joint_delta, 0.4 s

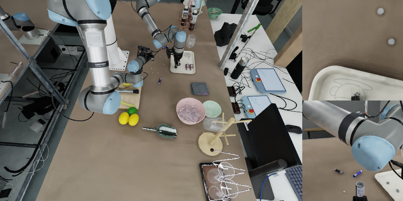R joints 19 -78 93 8 88 14, 348 -100 174, 34 88 -35, 93 -36 0, 12. L joints -34 -165 -37 -111 -113 -257, 575 -69 22, 0 0 -100, -20 98 0, 3. Camera 417 -1132 1011, -3 57 -82, 100 6 0

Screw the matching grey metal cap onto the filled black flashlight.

R500500500500500500489 L496519432552497503497
